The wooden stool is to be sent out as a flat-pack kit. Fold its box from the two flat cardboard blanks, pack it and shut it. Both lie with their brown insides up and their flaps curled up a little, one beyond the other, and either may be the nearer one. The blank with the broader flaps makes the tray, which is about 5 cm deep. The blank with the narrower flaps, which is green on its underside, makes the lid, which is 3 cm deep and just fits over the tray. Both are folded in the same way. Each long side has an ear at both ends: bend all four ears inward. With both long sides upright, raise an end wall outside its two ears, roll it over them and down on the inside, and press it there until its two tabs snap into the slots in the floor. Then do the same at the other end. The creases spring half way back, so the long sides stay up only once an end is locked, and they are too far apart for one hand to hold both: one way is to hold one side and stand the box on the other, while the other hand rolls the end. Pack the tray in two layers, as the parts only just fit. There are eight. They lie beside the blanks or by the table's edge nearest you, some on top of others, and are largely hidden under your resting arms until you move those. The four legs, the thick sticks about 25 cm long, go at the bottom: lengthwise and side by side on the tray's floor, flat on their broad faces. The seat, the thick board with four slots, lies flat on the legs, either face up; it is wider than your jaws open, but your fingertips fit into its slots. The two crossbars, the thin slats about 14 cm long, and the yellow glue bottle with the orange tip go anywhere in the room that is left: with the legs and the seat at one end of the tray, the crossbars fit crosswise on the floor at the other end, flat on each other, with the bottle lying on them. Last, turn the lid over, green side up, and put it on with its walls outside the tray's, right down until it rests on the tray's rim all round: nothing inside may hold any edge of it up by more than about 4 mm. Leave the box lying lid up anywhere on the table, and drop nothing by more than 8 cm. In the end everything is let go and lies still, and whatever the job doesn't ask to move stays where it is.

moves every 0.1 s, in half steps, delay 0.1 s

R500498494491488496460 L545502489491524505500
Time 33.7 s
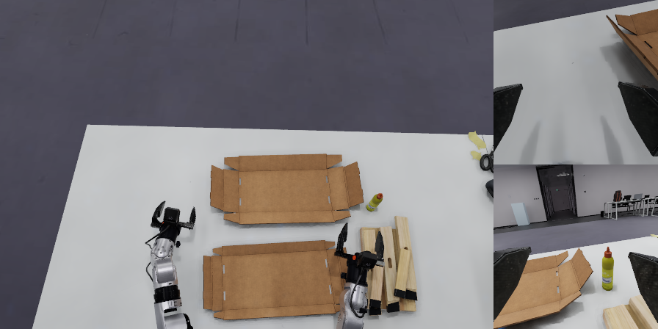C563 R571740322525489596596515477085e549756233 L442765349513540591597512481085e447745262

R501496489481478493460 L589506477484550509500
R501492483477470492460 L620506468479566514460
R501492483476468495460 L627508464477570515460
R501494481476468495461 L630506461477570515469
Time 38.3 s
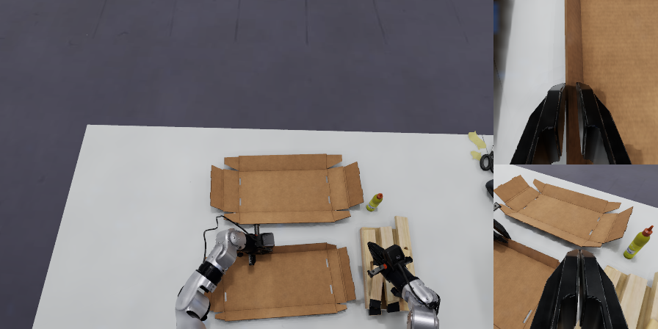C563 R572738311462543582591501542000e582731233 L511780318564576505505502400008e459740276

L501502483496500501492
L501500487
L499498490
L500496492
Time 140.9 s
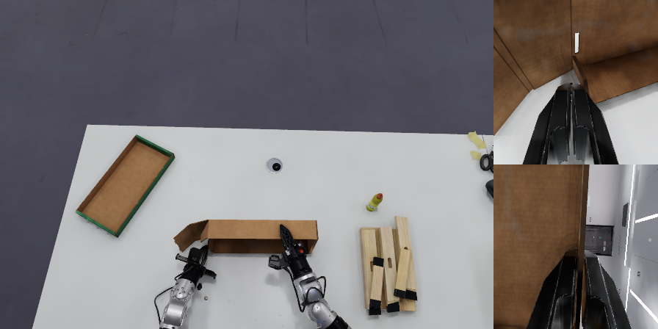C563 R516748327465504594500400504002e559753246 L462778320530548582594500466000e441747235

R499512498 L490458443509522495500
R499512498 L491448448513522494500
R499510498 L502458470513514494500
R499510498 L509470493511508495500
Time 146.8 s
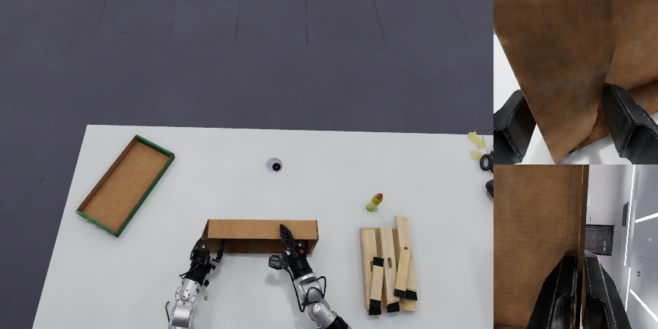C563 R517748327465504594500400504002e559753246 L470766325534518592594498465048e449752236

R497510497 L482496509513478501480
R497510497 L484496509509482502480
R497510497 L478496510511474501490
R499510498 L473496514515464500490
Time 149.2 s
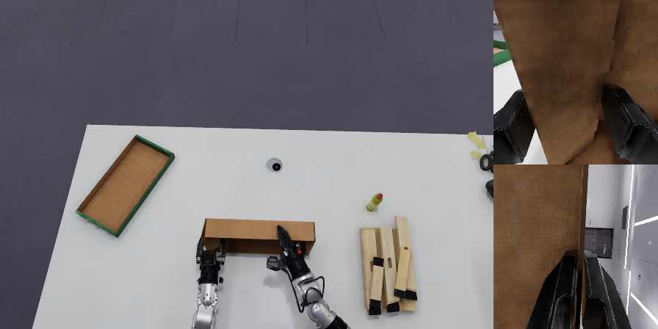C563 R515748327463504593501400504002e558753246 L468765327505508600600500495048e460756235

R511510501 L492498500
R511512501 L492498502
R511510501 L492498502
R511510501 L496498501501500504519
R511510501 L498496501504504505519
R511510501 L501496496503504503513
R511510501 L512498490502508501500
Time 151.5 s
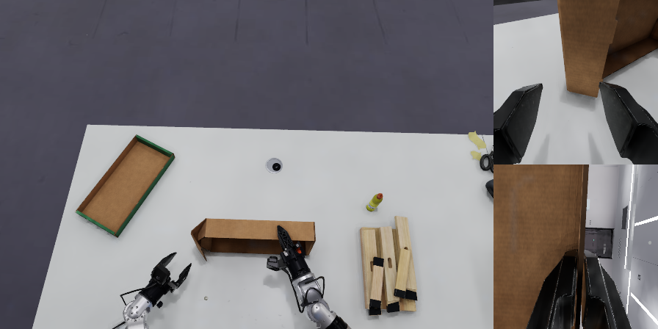C563 R515748326463504593500400504002e559753246 L448764309556528578581500441050e435740229

R509508502 L497500497
R509508502
R509508502
R509508502
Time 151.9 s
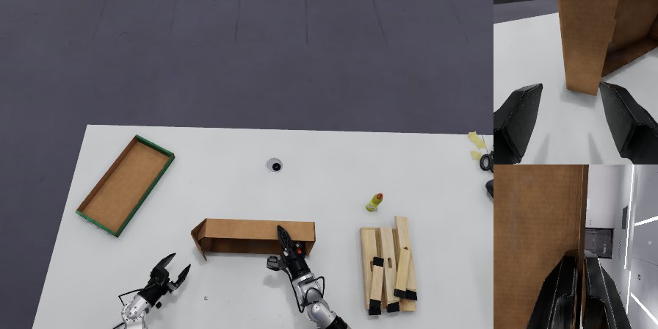C563 R515748326463504593500400504002e559753246 L447764308557528577581500441050e435739230

R509508502
R509508502
R509508502
R509508502 L502498520
R509508502 L503498541500498500500
R509508502 L514504542498496499500
R509508502 L522514533494494500500
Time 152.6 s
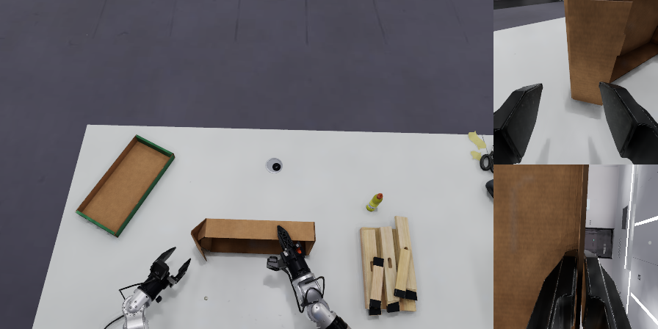C563 R515748326463504593500400504002e559753246 L448762314556526578581501442050e435740233

R509508502 L538514523494496502500
R509508502 L549508519
R509508502 L555506520498504501494
R509508502 L555504524500506500494
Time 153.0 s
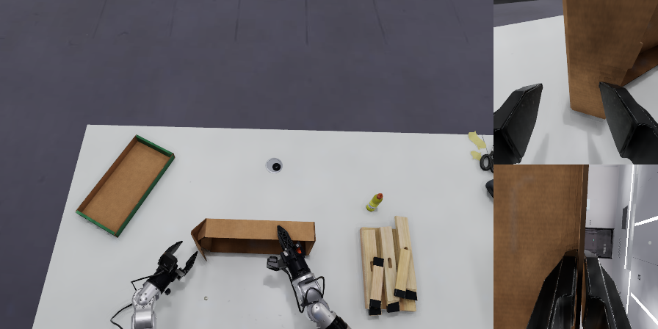C563 R515748326463504593500400504002e559753246 L454764318554528579583499444047e436742236

R509508502 L553506524500508500493
R509508502 L551506525500512500495
R504508501 L546506522500508500495
R504508501 L538508518502504499500
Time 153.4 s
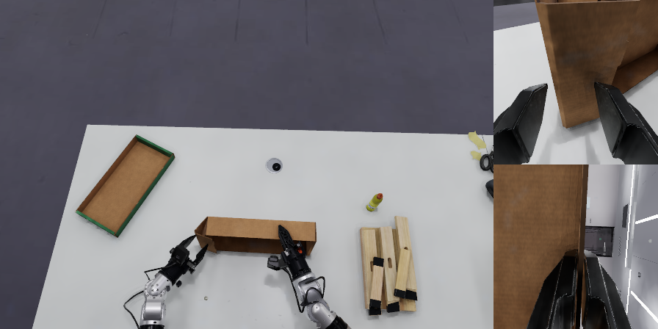C563 R516748327464504593501400504002e559753246 L462764322559527576579499439040e437744240

R502508499 L526508511
R502510499 L522504510502500499495
R502510499 L522502510504500499495
R502508499 L517502510
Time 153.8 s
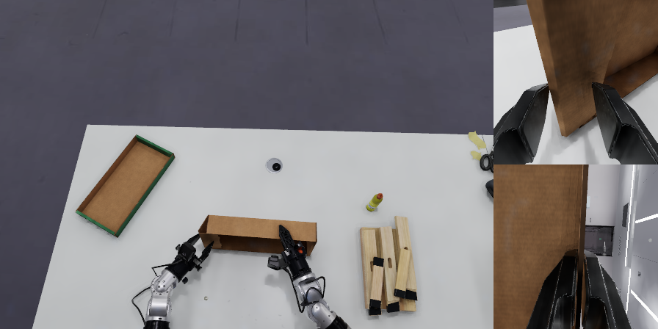C563 R516748327465504594501400504002e559753246 L465764324559525577580499439036e439746242

R499508498 L517502508506492498500
R498508499 L517502508507482496500
R498506499 L514500506509472495491
R498506499 L512500505510466497491
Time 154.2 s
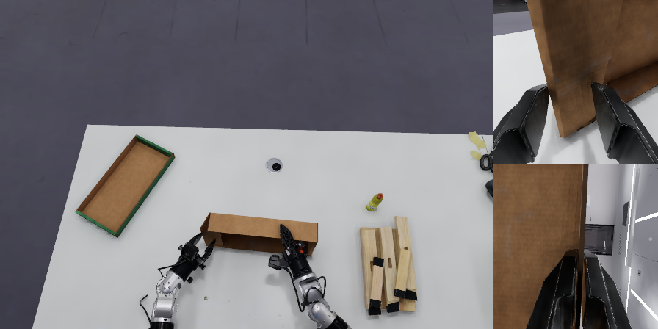C563 R517748327466504594501400505002e559753246 L466765325551521583585499448035e442748240

R497508497 L507498504512466499487
R497508497 L502498506512466499489
R498506499 L496498509513466501484
R495506497 L493498512511464501485
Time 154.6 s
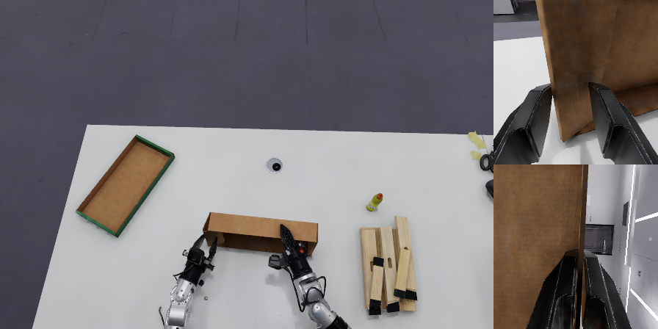C563 R517748327465504594501400504002e559753246 L467765325535514593594499465027e448752236

R498508499 L489498513511464503482
R499506498 L487498512513464502487
R502506499 L490498509509464504483
R502506499 L491498507505464505486
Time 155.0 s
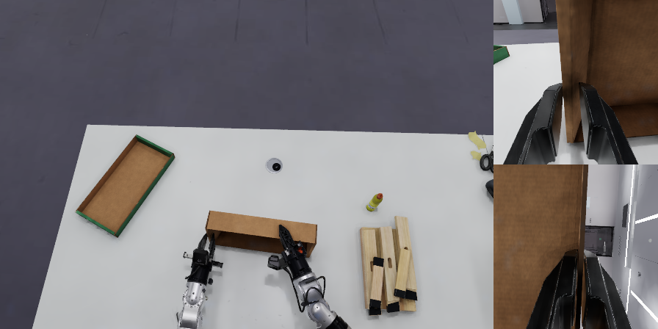C563 R516748327464504593501400505002e559753246 L466765327516508598599500484010e454755236

R502506499 L495498504501476504490
R502506499 L496498501501486504490
R502506499 L496498501501492504490
R502506499 L496498501501494502490
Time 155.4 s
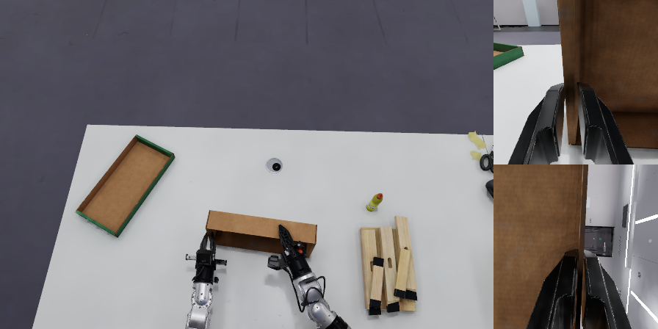C563 R516748327464504593501400505002e559753246 L466765327508508599600501492010e457756236

R502506499 L496498501501494502490
R502506499 L496498501501494502490
R502506499 L496498501
R504506499
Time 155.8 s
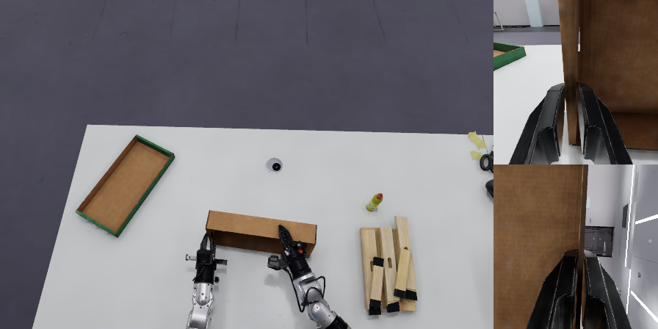C563 R516748327464504593501400505002e559753246 L466765327506507600600501494010e457756236

R504506499
R504506499
R504506499
R504506499
R504506499
R504506501
R504506501
R504506499
R504506501
R504506501 L501496502501506502514
R504506499 L501494502501514502510
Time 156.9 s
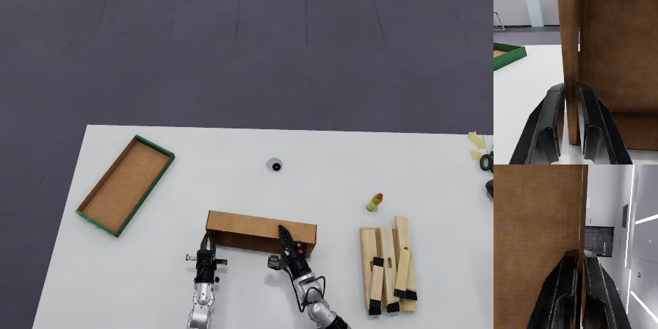C563 R516748327464504593501400505002e559753246 L466765328505508600600502494012e457756236

R504506499 L505496503501514502506
R504506501 L511496501501512498500
R504506501 L511496501503506497500
R504506501 L511496501503506497500
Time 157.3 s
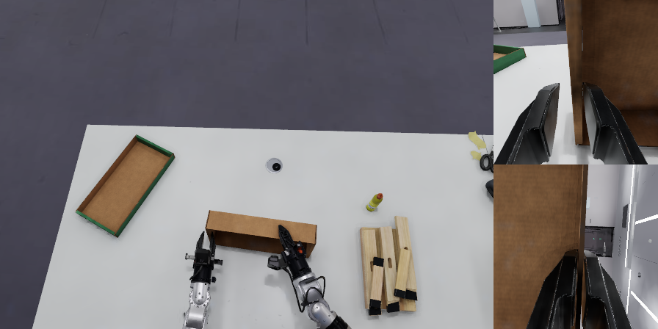C563 R516748327464504593501400505002e559753246 L465765328509508599599504491020e455755236

R504506499 L511496501501506498500
R504506501 L511496501501506496500
R504506501 L508496500501506498500
R504506499 L508496500
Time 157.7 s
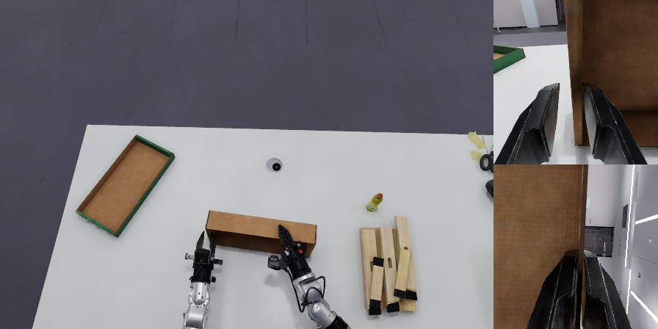C563 R516748327464504593501400505002e559753246 L465765328510508599599503490020e455755236

R504506501 L508496500
R502506501 L506500500
R504506501 L506502498
R504506501 L504502499
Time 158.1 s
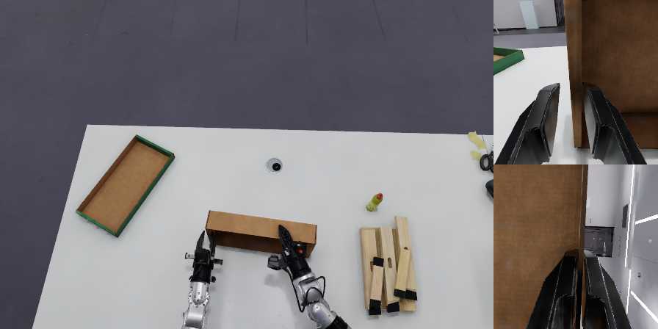C563 R516748327464504593501400505002e559753246 L465764328510507599599503489019e455755236

R504506501 L504502499
R504506501 L504504499
R504506501
R504506501
R504506501
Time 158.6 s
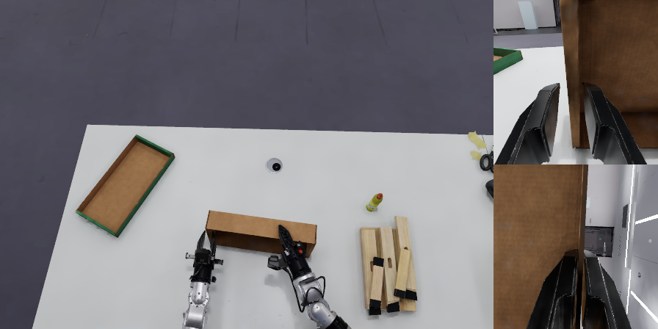C563 R516748327464504593501400505002e559753246 L466764328511507599599503489019e455755235

R504506501
R494492500501498502498 L496498480500500500504
R484478501504494505498 L495498462
R485482500504496505498 L496490451
R487484499503496503498 L497482453
R491484498505496503498 L454474463
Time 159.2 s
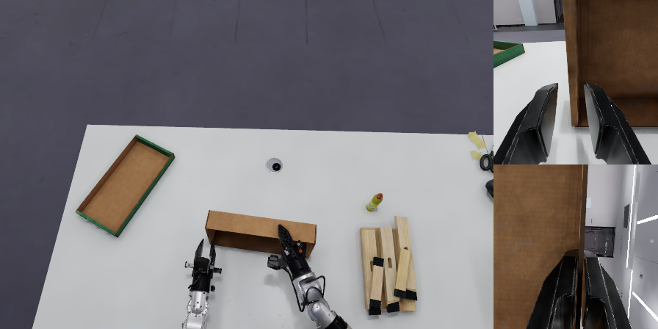C563 R515748327464505593501400506002e559753246 L464766320510509599599503489023e453753229

R491484498505496503498 L414468475
R498492499502500501498 L392488502493496519500
R504500499502502499498 L395514519483492536500
R506496498498502499498 L396538528472490548500
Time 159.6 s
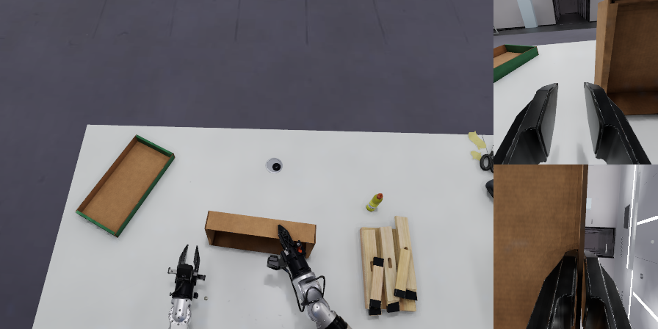C563 R515748327463505593501400506002e559753246 L450764319510513599599512488023e447749227

R506490500496502499498 L391542525469488552500
R511484501484500502498 L390538521467488553500
R513480502476498503498 L387532520468486555500
R518482503466496505498 L390526517468486555500
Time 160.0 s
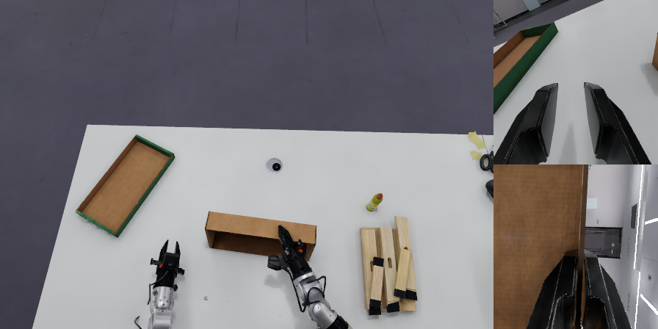C563 R516748326463515592502401517002e559752248 L434770323499532595591540487023e439745235

R520482505460496505498 L394522514466486555500
R522492504452496507498 L401520510465486554500
R524498504450496508498 L402514507465486554500
R523506502448498509498 L409510503465486554500
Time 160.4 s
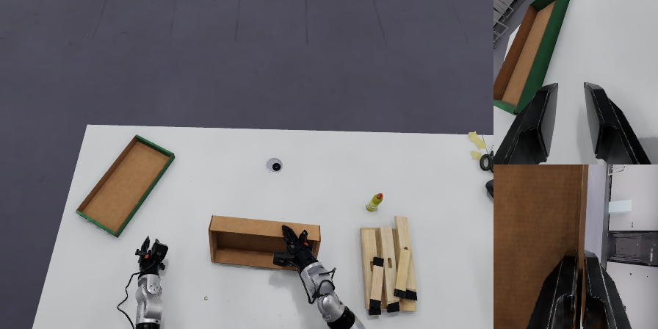C563 R519750326459542581504412548002e561749254 L419774327482547586575563481023e435741242

R524510504450498508498 L413506502466486555500
R524518504450500508498 L422502497466486555500
R524520504450500508498 L426498496464486556500
R520526498450500508498 L432494494464486556500
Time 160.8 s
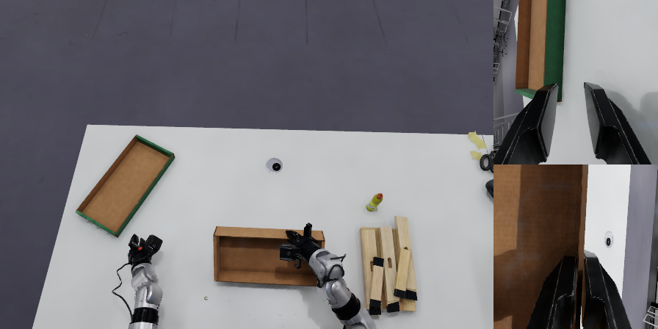C563 R521757323454568557503437578002e563746261 L408775328462555574554578469023e433737250

R518528499452502507498 L436490493464486556500
R515532496454502507498 L449490490478488540500
R515536494454502507498 L464490490490492522500
R514542490457502504498e509472524 L477490494498494509500
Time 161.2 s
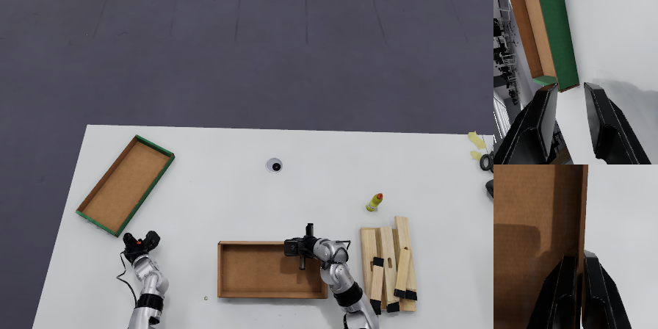C563 R524767318451583527502470595002e563743265 L403775328447556564537583458023e434736256

R509544489459502503498e511472524 L483486499502496506500
R505540488468502503498 L484484501504496505500
R500536492474502503498 L484484502503496503500
R503522503486502502498 L486484502503496503500
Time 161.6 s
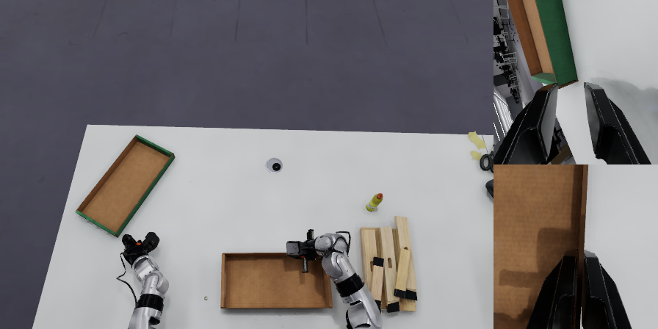C563 R525778311450587502501498600002e564740267 L402775327446555563536583458023e434736256

R501512510494502502498 L490488501
R500500521e506482513 L494492500
R500498523506502500498e510480514 L498496501
R500496523508504500498
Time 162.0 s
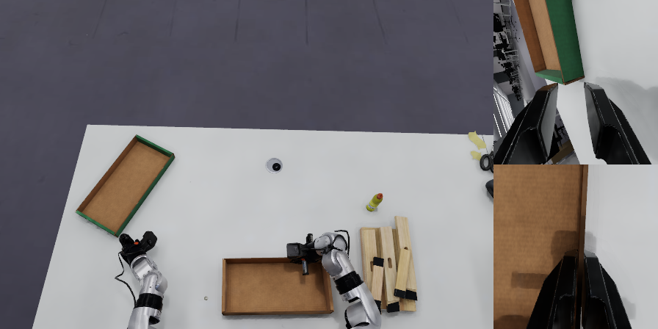C563 R525781309449586495499506600002e563740268 L401774327445554563536584459023e434735256

R500496523508506500498
R500494523510506499498
R500494523510506499498
R500494523510506499498
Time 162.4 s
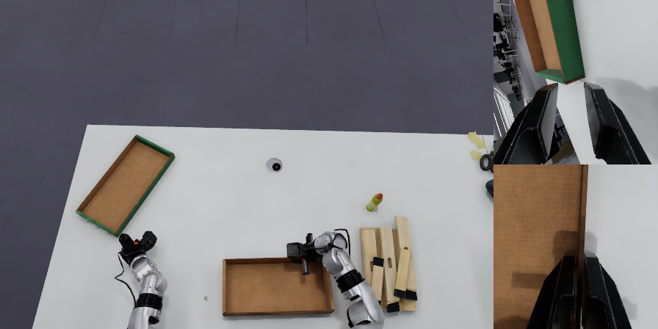C563 R525781309449586494499506600002e564738269 L401774327445554563536584459023e434735256

R500494523510506499498
R500494523510506499498
R500494523510506499498
R500494523510506499498
R500494523510506499498
R500494523510506499498
R500494523510506499498
R500494523510506499498
R500494523510506499498
R500494523510506499498
R500494523510506499522
R501494525510506499522
R501490527511506501515
R501486525511504501500
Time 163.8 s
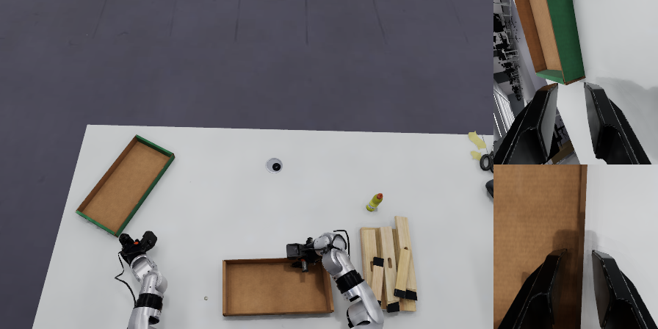C563 R525782310450586495500506600023e564738269 L401774327445554563536584459023e434735256

R499486519508502500500
R499490513506502500500
R500494506
R509480504
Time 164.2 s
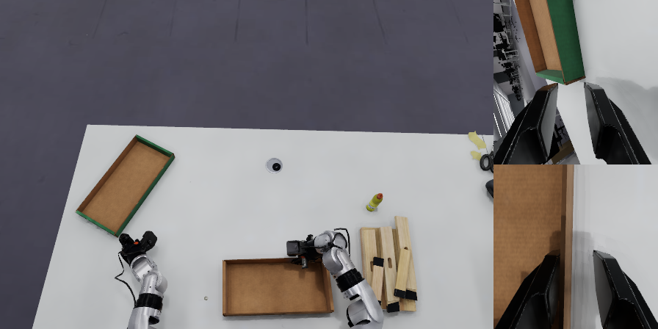C563 R525780312449586499501502600023e565738269 L401774327445554563536584459023e434735256

R521468500
R527456501
R523450500
R523450500e530458504
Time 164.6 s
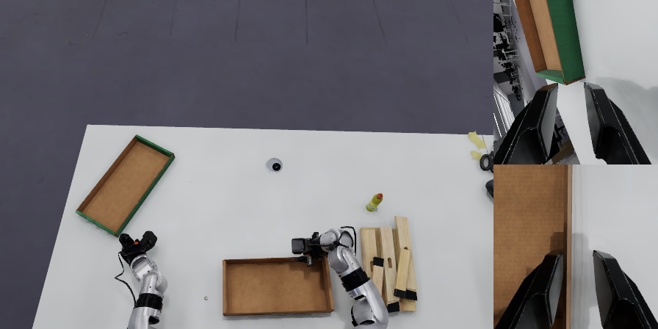C563 R530774313450587500502501600023e568734269 L401774327445554563536584459023e434735256

R523450500e532454503
R539468483503472489500
R553484468506448477500
R574492466512432468525
